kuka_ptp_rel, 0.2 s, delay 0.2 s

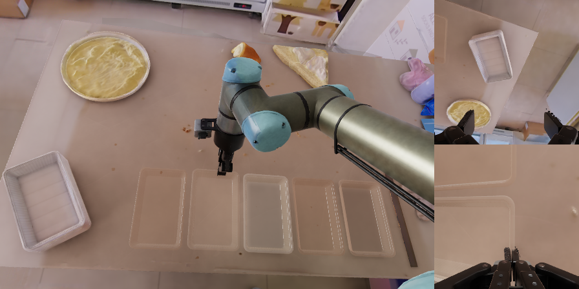R joints 92 -70 107 -108 -84 108, 458 -126 47, -33 10 -94, 90 -27 -34, 3. L joints 72 -127 111 -103 -82 -16, 375 368 426, 48 1 -87, -2 100 0, 87. Camera 246 36 750, 37 -22 -90, -25 -96 13

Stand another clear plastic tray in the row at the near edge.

R: PTP_REL {A1 0.00, A2 -0.14, A3 0.03, A4 0.01, A5 -0.01, A6 0.00}
R: GRIP(16.5)
